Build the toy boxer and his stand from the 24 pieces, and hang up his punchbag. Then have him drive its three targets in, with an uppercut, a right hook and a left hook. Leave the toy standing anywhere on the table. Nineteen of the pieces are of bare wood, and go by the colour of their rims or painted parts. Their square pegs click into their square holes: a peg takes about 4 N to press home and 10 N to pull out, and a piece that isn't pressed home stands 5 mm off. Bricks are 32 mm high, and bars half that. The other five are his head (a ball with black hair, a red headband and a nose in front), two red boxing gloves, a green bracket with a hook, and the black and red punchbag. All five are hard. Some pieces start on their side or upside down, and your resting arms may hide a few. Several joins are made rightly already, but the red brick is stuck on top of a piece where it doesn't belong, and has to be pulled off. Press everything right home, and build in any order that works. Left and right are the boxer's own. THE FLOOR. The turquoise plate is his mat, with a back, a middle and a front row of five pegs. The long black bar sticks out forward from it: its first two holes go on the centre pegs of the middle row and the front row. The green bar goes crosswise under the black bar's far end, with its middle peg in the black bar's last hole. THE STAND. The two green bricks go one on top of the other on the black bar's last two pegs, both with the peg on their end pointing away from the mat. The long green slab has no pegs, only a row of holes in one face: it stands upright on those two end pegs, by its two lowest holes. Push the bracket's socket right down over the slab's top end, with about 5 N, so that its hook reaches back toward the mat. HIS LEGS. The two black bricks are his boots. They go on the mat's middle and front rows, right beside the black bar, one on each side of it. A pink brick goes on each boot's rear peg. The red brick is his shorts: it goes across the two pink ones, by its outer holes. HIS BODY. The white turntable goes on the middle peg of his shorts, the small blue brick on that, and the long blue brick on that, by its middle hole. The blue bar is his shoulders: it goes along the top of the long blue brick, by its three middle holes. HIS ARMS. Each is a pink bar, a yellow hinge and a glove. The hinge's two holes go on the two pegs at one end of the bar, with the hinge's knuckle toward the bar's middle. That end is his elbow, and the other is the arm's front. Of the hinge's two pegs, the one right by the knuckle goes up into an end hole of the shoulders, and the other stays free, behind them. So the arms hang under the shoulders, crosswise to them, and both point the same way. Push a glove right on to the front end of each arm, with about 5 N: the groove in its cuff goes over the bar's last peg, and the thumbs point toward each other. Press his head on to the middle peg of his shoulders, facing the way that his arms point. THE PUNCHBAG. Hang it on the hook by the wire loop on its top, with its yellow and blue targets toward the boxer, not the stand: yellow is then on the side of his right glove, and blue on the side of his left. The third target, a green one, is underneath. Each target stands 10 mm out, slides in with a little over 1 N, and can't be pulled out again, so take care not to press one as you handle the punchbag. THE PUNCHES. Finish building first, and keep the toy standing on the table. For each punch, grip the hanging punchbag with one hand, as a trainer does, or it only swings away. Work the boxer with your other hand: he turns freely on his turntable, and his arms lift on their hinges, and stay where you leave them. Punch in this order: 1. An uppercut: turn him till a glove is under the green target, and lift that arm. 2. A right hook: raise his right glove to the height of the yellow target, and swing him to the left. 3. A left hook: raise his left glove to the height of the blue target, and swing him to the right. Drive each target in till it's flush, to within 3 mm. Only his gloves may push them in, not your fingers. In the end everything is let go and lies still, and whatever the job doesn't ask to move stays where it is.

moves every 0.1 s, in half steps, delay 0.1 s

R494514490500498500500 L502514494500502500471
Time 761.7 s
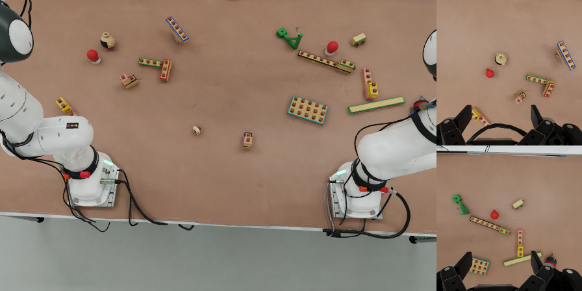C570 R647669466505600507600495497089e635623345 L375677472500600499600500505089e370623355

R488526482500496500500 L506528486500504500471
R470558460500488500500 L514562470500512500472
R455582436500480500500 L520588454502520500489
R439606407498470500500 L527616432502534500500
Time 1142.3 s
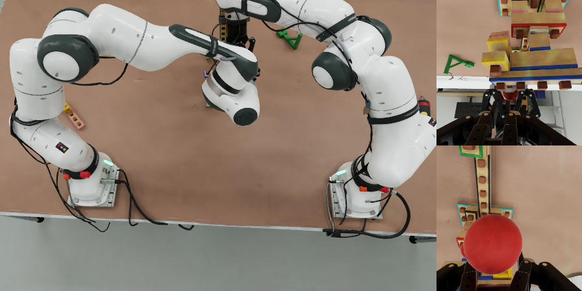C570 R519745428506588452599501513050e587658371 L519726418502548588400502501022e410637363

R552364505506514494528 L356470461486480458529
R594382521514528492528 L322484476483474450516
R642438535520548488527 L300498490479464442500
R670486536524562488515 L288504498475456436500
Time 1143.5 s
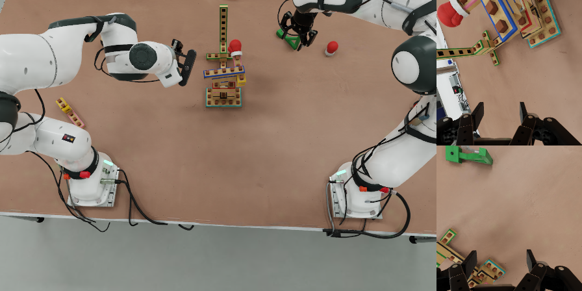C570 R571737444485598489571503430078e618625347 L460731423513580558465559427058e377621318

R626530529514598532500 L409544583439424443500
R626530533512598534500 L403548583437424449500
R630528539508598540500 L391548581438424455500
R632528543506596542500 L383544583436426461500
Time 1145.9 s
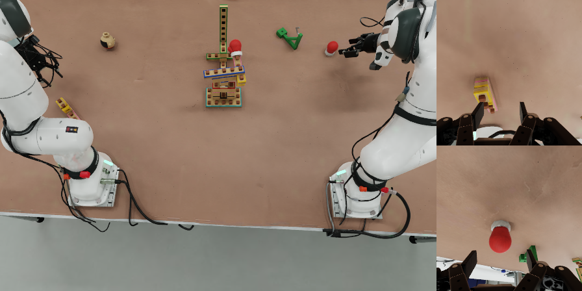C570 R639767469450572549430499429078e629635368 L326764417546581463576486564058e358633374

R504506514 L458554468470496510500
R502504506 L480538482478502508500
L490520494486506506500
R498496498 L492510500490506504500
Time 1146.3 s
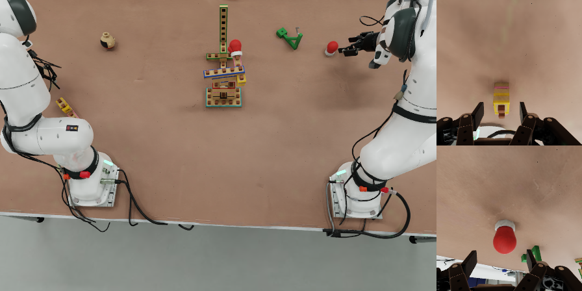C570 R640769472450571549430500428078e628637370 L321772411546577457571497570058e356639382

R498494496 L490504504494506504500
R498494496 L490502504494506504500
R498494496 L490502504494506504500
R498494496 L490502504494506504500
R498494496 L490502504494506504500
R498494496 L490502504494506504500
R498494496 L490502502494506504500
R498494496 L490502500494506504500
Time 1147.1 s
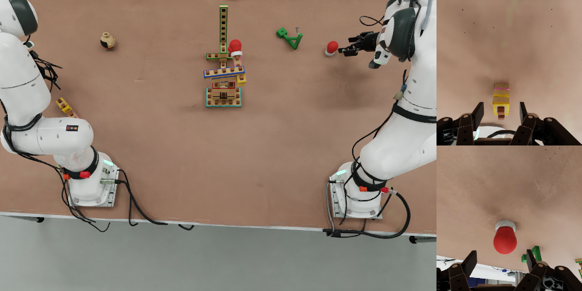C570 R640769472450571549430500428078e628637370 L321773411546577456571498570058e356640383

R498494496 L490502496494506502500
R498494496 L492500494
R498496496 L494496492
R498498494 L496494494
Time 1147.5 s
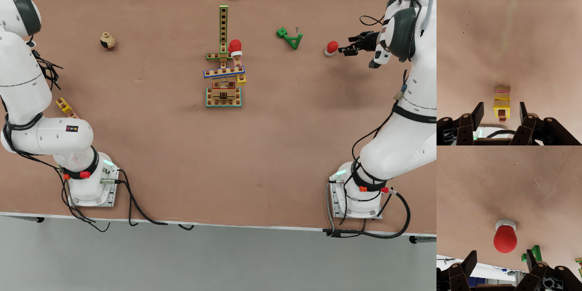C570 R640768472450571549430500428078e628636370 L320774411543577453573501568058e357641385

R500500494 L500494496
R500500496 L502496498
L504498500
L504498500
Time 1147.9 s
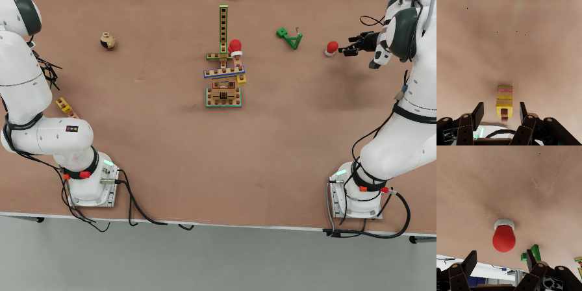C570 R640768471449571550430500429078e629636370 L319774411543576452573501568058e357641385

L504498500
L504498500
L504498500
hold
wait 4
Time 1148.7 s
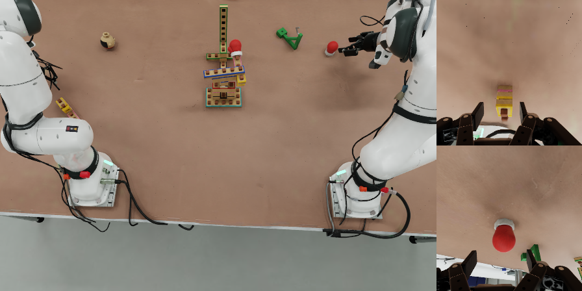C570 R640768471449571550430500428078e629636369 L319774411543576452573501568058e357641385

hold
R494510506500498500500 L510508492
R486520514502496502500 L518516486500502498500
R478530522 L528532474
R472542530502496502500 L532546468
R472554536 L532554468
R474562542 L530556468
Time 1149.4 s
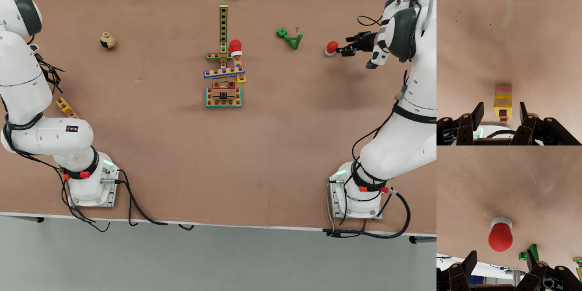C570 R637769472448570550431501427078e628636370 L322776408544575451574500567058e357641385

R478562544 L526552474
R480560542 L522546482
R486550538498500500492 L516538490504498502494
R492542532498500500492 L512532496506496502494
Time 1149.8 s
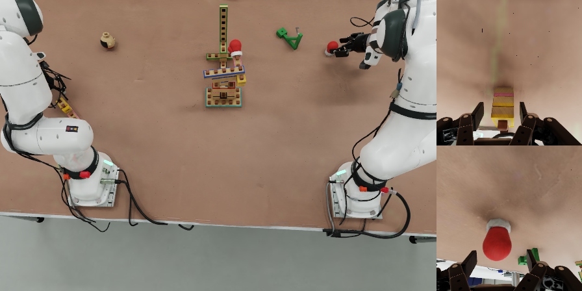C570 R632775475448570549432501427078e626641375 L326782403543575449575501566058e358642385

R498532526500502500492 L508526502506496502494
R500526522 L506522504504496502500
R502522518 L506518506504496500500
R502522516 L504518508504496500500
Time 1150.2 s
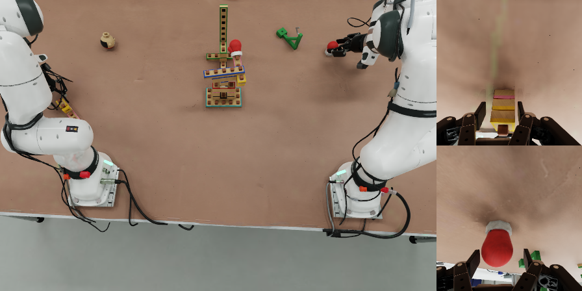C570 R631777477448570549432501427070e625643377 L327783402542575449576501565052e358642386

R502522516 L504518508504494500500
R502522516 L504518508504494500500
R502520514 L504518506504494500500
R502518510 L502514502
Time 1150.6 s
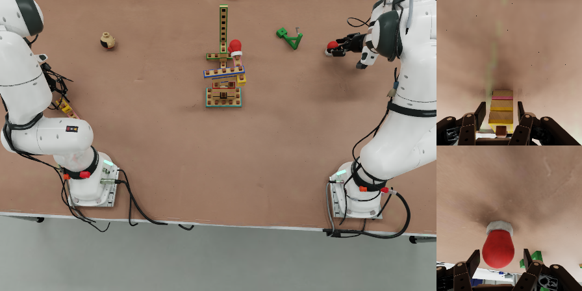C570 R631777478448570549431501427070e625643377 L327784402543575450575501566052e358642386

R502510506498498500460 L500512500502498500460
R502502504500500502460 L498506500500500500460
R502494500500500502460 L498502502500500500460
R500492498500500504460 L498500502500500500467
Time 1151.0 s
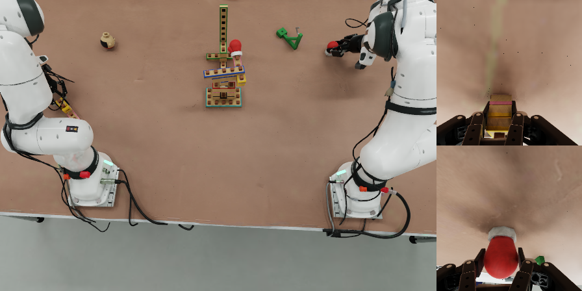C570 R632780479449570549432501427052e624646380 L327786402544576452574500567032e358642386

R500492496500500502460 L498498502500500500469
R498492496500500502460 L498498502500500500469
R496492496500500502460 L498498502500500500469
R496492496
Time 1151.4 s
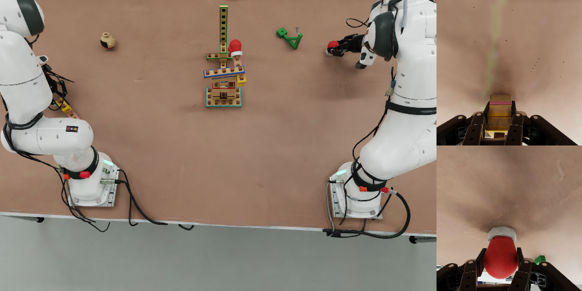C570 R632780480449570549431501427050e624646380 L327786402544576452574500567032e358642386

R496494496
R498494496
R498494496
R498494496
R498494496
R498494496
R500494496
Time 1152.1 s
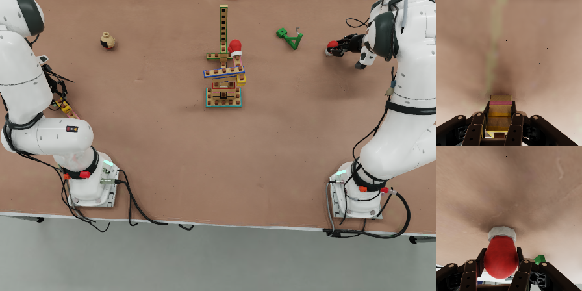C570 R632780480448570549432501427050e624646380 L327786402544576452574500567032e358642386

R500496494
R500498494
R500500494
R500502496
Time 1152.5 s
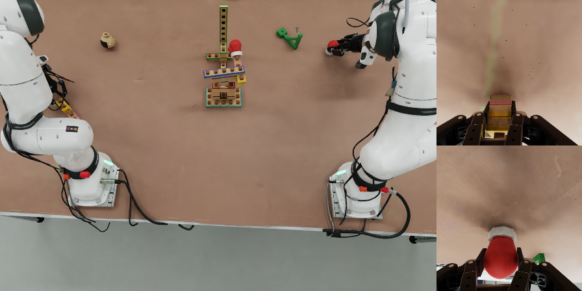C570 R632779479448570550431500427050e625645379 L327786402544576452574500567032e358642386

hold
hold
hold
hold
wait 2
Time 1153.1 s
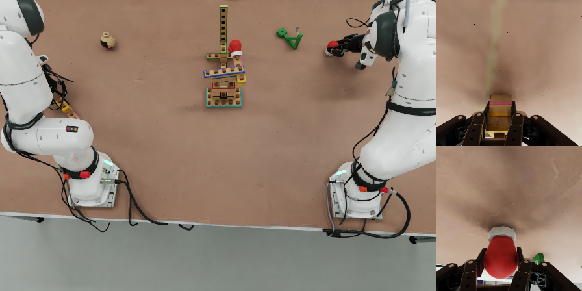C570 R631779479448570549431500427050e625645379 L327786403543576452575500567032e358642386

hold
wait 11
R500494502 L500494500
R500488502 L500488500
R500464502 L500464502
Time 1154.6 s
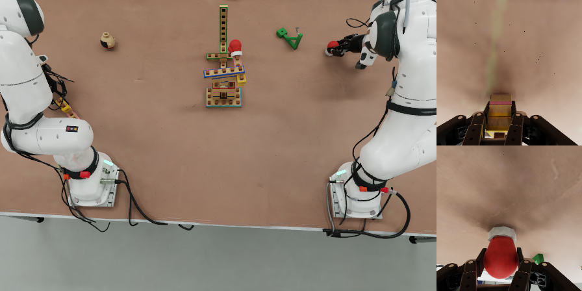C570 R631779479448570549432500427050e625645379 L327785403544576452574500567032e358642386

R500440502 L502442504
R478402484506488492490 L520404534502500500490
R456370462512478486490 L539374562502498500490
R421358433520464478490 L569368591502498500490
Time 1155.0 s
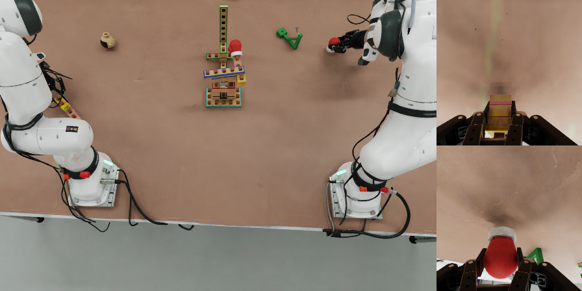C570 R631773479448571547435503424050e626641374 L329780405547575453573497568032e358640384

R395358407524454474490 L589374605500498500490
R377370387530440468490 L609396611500498498490
R373382377534430464490 L623414613500496496490
R373392375540422462490 L637430609500492494490
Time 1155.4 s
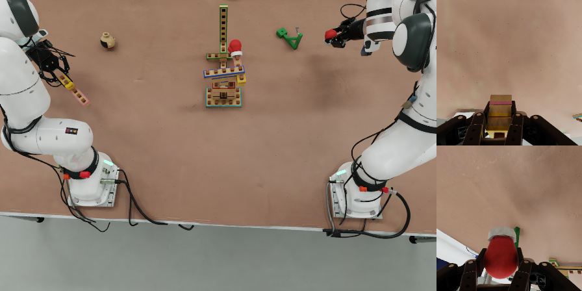C570 R617753470447574542457520412050e627628357 L342762420550574454572495569032e362634377

R373396375544416462490 L645438605500490494490
R375400379546410464490 L653440594500490492490
R379402381546406466490 L657438588502488492490
R383404387548404468490 L663434576502488492490
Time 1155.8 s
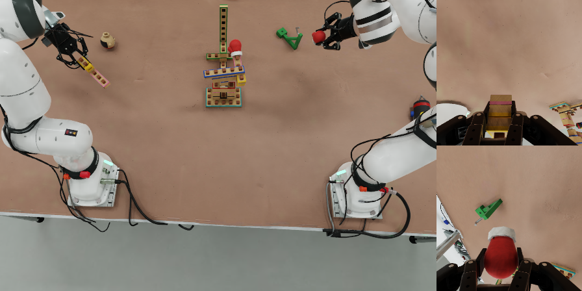C570 R597738454446577534504542410050e633620337 L363754435555571456569491572032e366634377

R387406391550402469490 L667432566502488492490
R389410393550402471490 L671428554500488490490
R387412393548400476490 L672428546500488490490
R385412391548400480490 L674428534500486490490
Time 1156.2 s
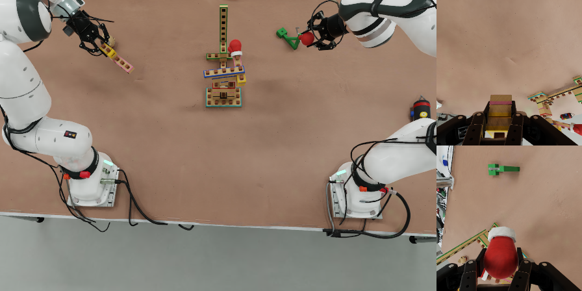C570 R582725442446580526548555432050e639619323 L385747444560569459566487574032e370633376

R385410391546398482490 L674430526502486490490
R383408391546398484490 L672430506502484490490
R379406389546398486490 L670430486502484490490
R375402393544402492490 L664426454502482488490
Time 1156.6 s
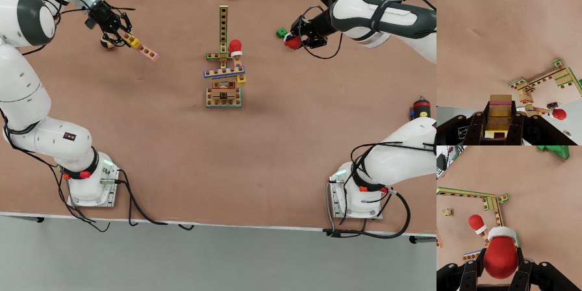C570 R563711425445582516581557487050e645619312 L415736449568563462561482577032e374631372

R373400395542406494490 L657422430502482486490
R369402401538412496490 L649416410502480486490
R365404405536418498490 L641410399502480486490
R357418423530430498490 L631404391502480486490
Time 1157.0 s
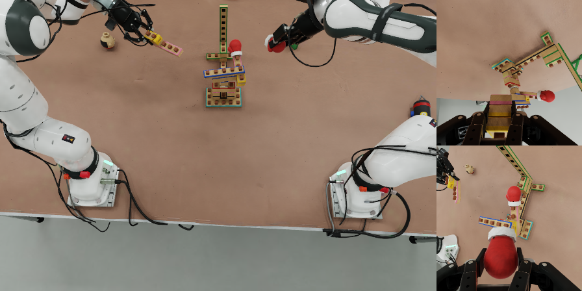C570 R544696409443582508578551537050e648620308 L440726441575556466555476580032e376626362

R351430438524440500490 L623400387500480486490
R370464475516456498490 L625406421500482490490
R388496509508470498490 L632414455500484492490
R416520531502482496490 L614436487500486496490
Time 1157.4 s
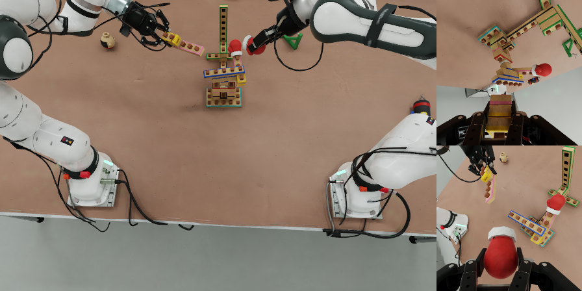C570 R527685399441581504565544562050e648620309 L457713429581550470548472583032e374621348

R436528537498490498490 L598454503500490498490
R450522531498492500490 L568470511498492500490
R458512520498494502490 L550478517498492502490
R466502510 L536486520498492502490
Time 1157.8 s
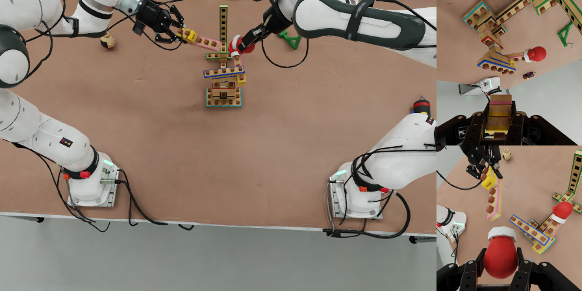C570 R519688402443582502562541567050e640619316 L473704426584547473545470584032e375620344

R472498506 L530490518498492502490
R474498504 L526494516498494502490
R476500502 L522496514
R476502502 L522498512
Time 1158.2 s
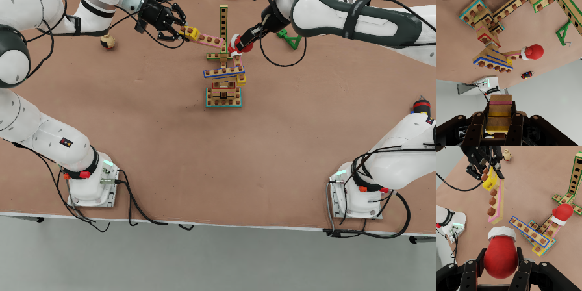C570 R518688403443582502562541567050e639619317 L475703427584547473544470585032e376621344

R478502502 L520498512
R482502504 L520498510
R490502504 L518496508
R496500502 L512498506
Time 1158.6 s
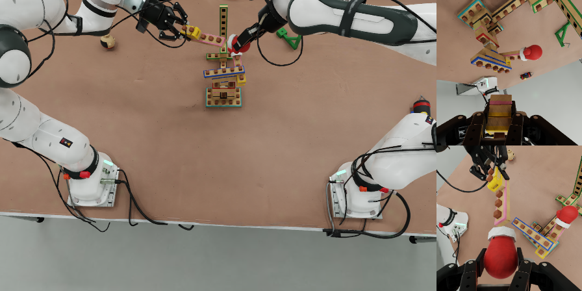C570 R516688403442582501560542568050e637618318 L476703428584548474543471586032e376621345

L504498504
R502496496
R504496496
R504498496
